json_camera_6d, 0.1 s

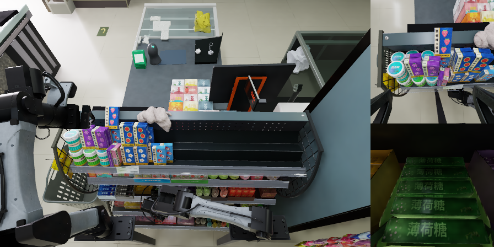R -113 367 1140, 3 -35 94, 100 1 -3, 91. L -343 -16 629, 2 5 100, 100 0 -2, 98. Camera 825, -2 -54 -84
{"right": {"position": [-0.113, 0.367, 1.140], "rotation": [0.000, -0.936, -0.351, 1.000, 0.011, -0.029], "gripper": 0.091}, "left": {"position": [-0.343, -0.016, 0.629], "rotation": [0.004, -0.999, 0.045, 1.000, 0.002, -0.023], "gripper": 0.098}}

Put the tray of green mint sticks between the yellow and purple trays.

{"right": {"position": [-0.113, 0.369, 1.141], "rotation": [-0.006, -0.940, -0.340, 1.000, 0.004, -0.028], "gripper": 0.085}, "left": {"position": [-0.343, -0.016, 0.629], "rotation": [0.003, -0.999, 0.045, 1.000, 0.002, -0.023], "gripper": 0.098}}
